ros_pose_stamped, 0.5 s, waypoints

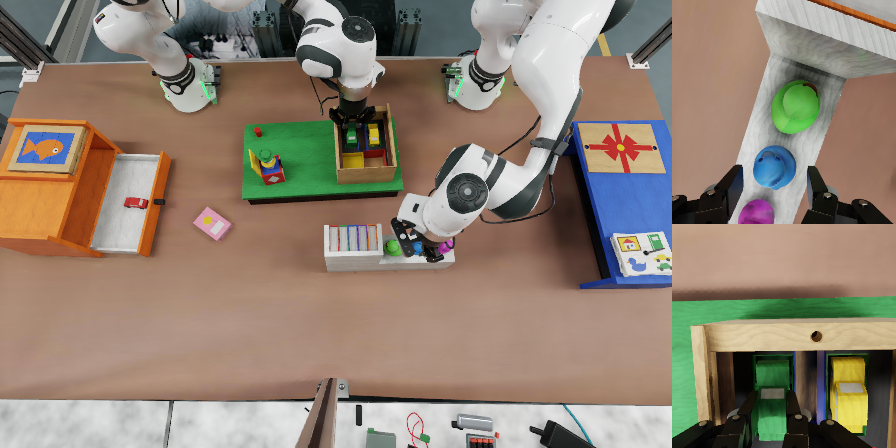R 246 65 162, 0 0 -100, -6 100 0, 26. L 611 241 168, -2 -3 -100, -94 -34 3, 56. Camera 853 32 1049, -32 -1 -95, 0 100 -1
right_pose: {position: {x: 0.2459, y: 0.0649, z: 0.1625}, orientation: {x: 0.028, y: -1.000, z: 0.002, w: 0.002}}
right_gripper: {position: 0.0259}
left_pose: {position: {x: 0.6113, y: 0.2414, z: 0.1675}, orientation: {x: 0.818, y: -0.575, z: -0.003, w: 0.017}}
left_gripper: {position: 0.0559}

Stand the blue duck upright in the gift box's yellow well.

right_pose: {position: {x: 0.2457, y: 0.0625, z: 0.1646}, orientation: {x: 0.028, y: -1.000, z: 0.002, w: 0.000}}
right_gripper: {position: 0.0002}
left_pose: {position: {x: 0.6147, y: 0.2430, z: 0.1462}, orientation: {x: 0.824, y: -0.567, z: 0.001, w: -0.001}}
left_gripper: {position: 0.0563}
